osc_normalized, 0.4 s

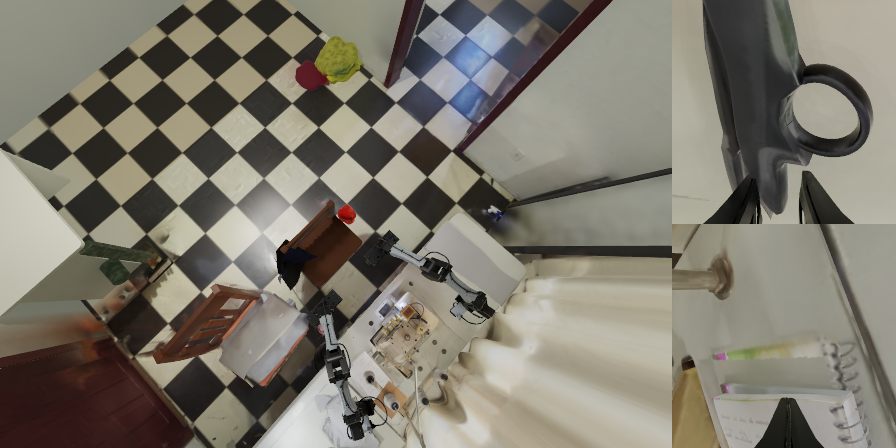R 496 -377 52, 46 50 -73, -30 -69 -66, 0. L 504 319 25, 7 9 -99, -100 -4 -7, 22. Camera 7 -146 1779, -16 16 -97, 71 70 0

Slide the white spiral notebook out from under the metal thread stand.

[0.016, 0.009, -0.010, 0.000, 0.000, 0.000, 1.00, 0.017, -0.003, -0.012, -0.002, 0.002, -0.005, 0.67]
